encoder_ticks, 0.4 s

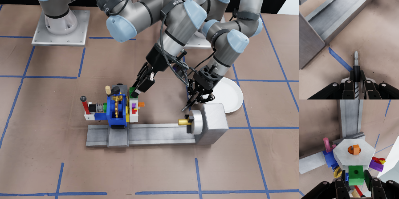R joints 133 -65 91 -113 -135 -37, 495 7 185, 42 -55 -72, 87 1 50, 41. L joints -73 -103 -146 -7 63 62, 444 243 19, 33 -37 -87, -75 -66 0, 15. Camera 869 17 792, -49 6 -87, 2 100 5
3559,1312,3086,762,516,1624,41,1218,878,383,1966,2766,2757,15

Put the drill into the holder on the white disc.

3574,1305,3060,811,519,1648,41,1218,878,383,1966,2766,2757,0
